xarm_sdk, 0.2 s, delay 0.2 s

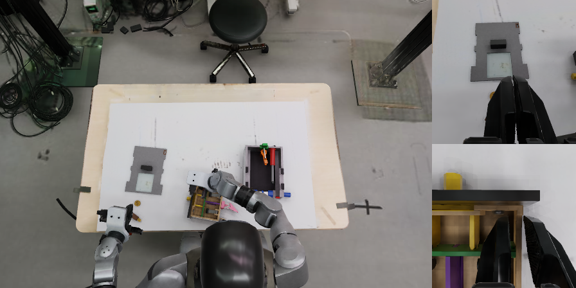R 259 81 25, 9 44 -89, 98 -19 1, 12. L 169 293 170, 80 -14 -58, -17 -99 1, 0. Camera 65 38 1115, 31 -1 -95, -1 -100 1
right.set_servo_cartesian([258.9, 81.1, 25.0, 179.6, -26.5, 79.5])
right.set_gripper_position(123)
left.set_servo_cartesian([169.1, 292.6, 169.6, 178.8, -54.3, -8.6])
left.set_gripper_position(0)

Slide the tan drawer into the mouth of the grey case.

right.set_servo_cartesian([264.7, 72.3, 22.1, 178.3, -25.1, 79.0])
right.set_gripper_position(0)
left.set_servo_cartesian([169.1, 292.5, 169.8, 179.0, -54.3, -8.7])
